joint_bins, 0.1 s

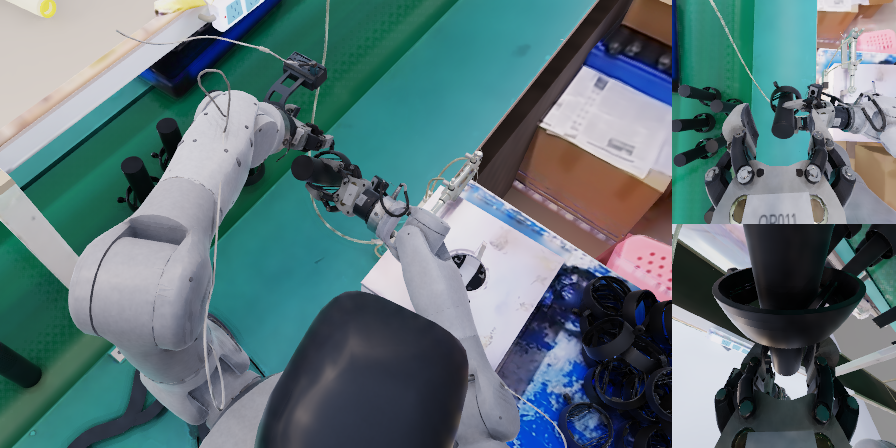R joints -28 -111 32 -42 91 34 15, 435 376 263, 2 100 -2, -79 0 -61, 49. L joints 88 91 -62 -117 -80 -25 -20, 433 381 384, 71 4 -70, 5 -100 0, 74. Camera -63 -61 1164, 41 32 -86, 62 -79 0

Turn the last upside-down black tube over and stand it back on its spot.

120 122 148 127 158 135 91 17 130 135 123 124 114 142 129 161
